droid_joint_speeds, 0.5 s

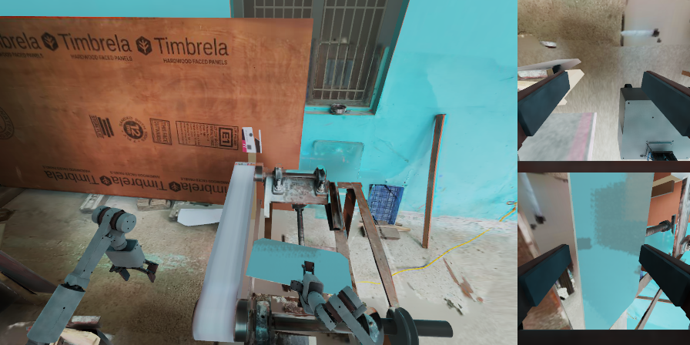R joints 110 -85 -125 -88 -10 65 -42, 576 -138 732, 70 1 -72, 71 -16 69, 77. L joints -102 -84 105 -104 -8 112 -16, 532 400 773, 4 1 -100, -2 -100 -1, 78. Torso joints 575. Base. Camera 112 -3 1541, 80 3 -60, 3 -100 0

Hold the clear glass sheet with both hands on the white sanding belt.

[0.05, 0.00, -0.01, 0.16, 0.01, -0.11, 0.02, 0.00, 0.00, 0.00, 0.00, 0.00, 0.00, 0.00, 0.00, 0.00, 0.000, 0.000, 0.000, 0.000]
